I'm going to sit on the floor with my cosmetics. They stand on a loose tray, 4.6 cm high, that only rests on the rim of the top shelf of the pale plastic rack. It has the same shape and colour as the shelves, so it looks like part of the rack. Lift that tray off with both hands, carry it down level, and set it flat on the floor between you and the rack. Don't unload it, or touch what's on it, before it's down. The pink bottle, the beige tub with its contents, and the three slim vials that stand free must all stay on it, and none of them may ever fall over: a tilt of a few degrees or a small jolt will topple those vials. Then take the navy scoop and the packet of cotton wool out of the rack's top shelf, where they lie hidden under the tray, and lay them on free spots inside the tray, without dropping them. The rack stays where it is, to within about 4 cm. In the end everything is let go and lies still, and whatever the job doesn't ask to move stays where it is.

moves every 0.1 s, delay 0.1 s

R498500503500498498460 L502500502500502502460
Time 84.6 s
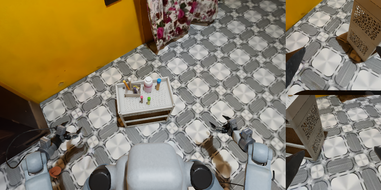C565 R613744319467557575591500541102e615712178 L389743312529558576593501464102e398711171

R496500506501495496460 L505501504500505503460
R493500512502490493460e518479510 L510501508501510506460e484479509
R492501515502487491463e524474515 L512502511501513508462e480475513
R491503516501485490475 L513503512500514509475
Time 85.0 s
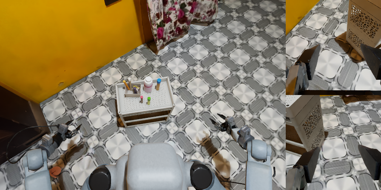C565 R610744324463558572585490552050e620709182 L393743316534559573587509452050e393707174

R491502517502485489486 L513502512500514509486
R491501518503485489500 L514501513501515509500
R490501518503485489500 L514501513501515509500
R491501518502485489500 L514502513501515509500
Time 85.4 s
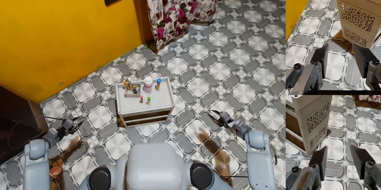C565 R606745330457562566568475569036e629704192 L399744321540564566573520435036e384703183

R490501518502485489500 L514502513501515510500
R490500518503485489500 L514502513501515510500
R490501518503485489500 L514501512501515509500
R490501518502485489500 L514501512501515509500
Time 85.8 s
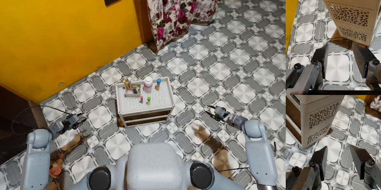C565 R601745338453566559546462580036e636701204 L405744327545569557553530421036e376700194

R489501518502485489500 L514501513501514509500
R489500518503485489500 L514502513501515509500
R489500518503485490500 L514502513501515510500
R489501518502485490500 L514502513501515510500
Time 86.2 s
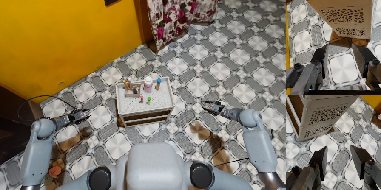C565 R596746344452571551520452586036e641698217 L410745332546575548531537412036e370697206

R490501518502485489500 L515501513501515509500
R489501518503485489500 L514502513501515509500
R488501518503485489500 L514502513502515509500
R488501517503484489500 L514501513502515509500
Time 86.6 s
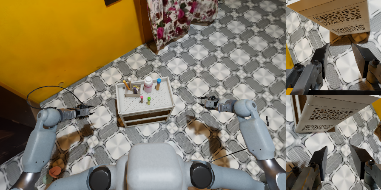C565 R591747351454577543492448585036e644695231 L416746337545580539505541409036e366695220

R488500517503484489500 L514502512501514509500
R488501518503485489500 L515502513501514509500
R487500518503485489500 L515502513501515510500
R487500517503485489500 L515501513501515510500
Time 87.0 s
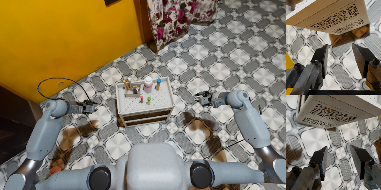C565 R586748358457583537464447577036e644692245 L422748342541586530480541411036e365693234

R487500517503485489500 L515500513501515509500
R487500517503485489500 L514501513502515509500
R486500517503485489500 L514501513502515509500
R486500516503485489500 L515501513501515509500
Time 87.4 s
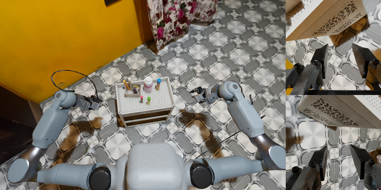C565 R580748364464588532440452564036e643690258 L428748347535591523455538419036e365691249

R485501516503485489500 L515502513501515509500
R485501516503485489500 L515502513501514509500
R485501515502485489500 L515502512501514510500
R485502514502485489500 L515503512502515510500
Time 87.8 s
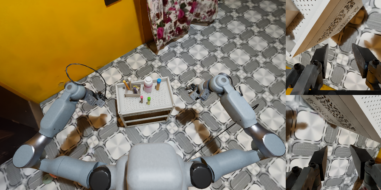C565 R574749370471591528420461546036e639687271 L434749353526595518434531432036e368688263

R485502515503485489500 L515503512502515509500
R484502514503485489500 L514504511501515509500e515480528
R483502513503485490500 L515503511501515510500e517475528
R483503512503485489500e486485524 L513503512501514510500
